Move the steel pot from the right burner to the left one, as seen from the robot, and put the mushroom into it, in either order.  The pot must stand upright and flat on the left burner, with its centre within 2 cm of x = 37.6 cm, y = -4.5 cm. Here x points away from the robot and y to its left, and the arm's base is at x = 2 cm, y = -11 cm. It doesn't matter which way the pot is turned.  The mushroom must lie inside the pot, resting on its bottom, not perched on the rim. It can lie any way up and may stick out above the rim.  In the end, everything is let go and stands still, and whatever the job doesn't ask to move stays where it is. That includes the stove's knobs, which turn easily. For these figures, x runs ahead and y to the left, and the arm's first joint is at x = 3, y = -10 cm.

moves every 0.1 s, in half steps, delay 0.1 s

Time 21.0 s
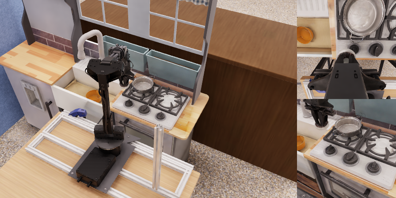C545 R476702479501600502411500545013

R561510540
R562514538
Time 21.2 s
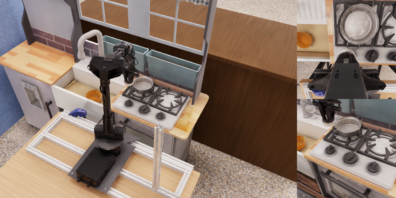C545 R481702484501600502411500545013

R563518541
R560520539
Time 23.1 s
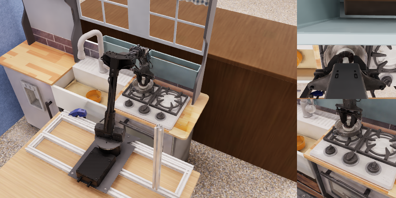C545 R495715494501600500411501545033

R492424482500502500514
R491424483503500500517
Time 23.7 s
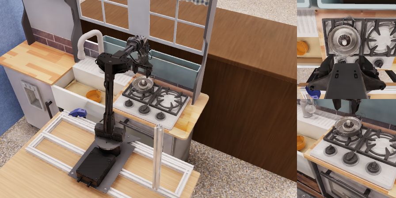C545 R494699489501600499411501546055

hold
hold
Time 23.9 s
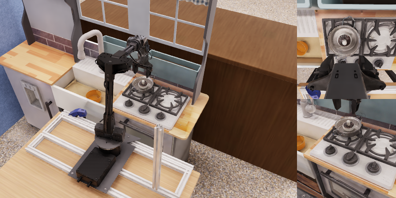C545 R494699489501600499411501546055

hold
hold
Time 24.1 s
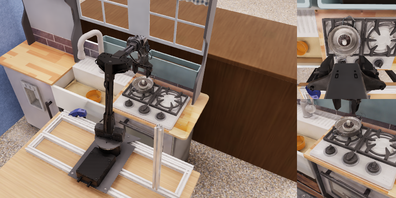C545 R494699489501600499411501546055

hold
hold
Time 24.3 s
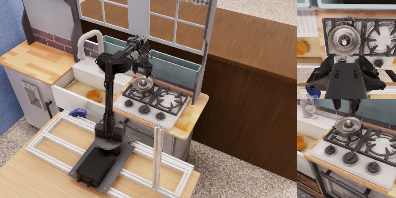C545 R494699489501600499411501546055

hold
hold
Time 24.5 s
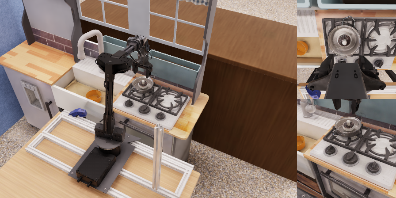C545 R494699489501600499411501546055

hold
hold
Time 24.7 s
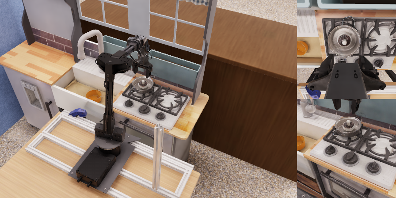C545 R494699489501600499411501546055

hold
hold
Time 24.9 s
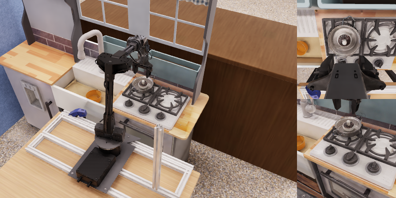C545 R494699489501600499411501546055

done
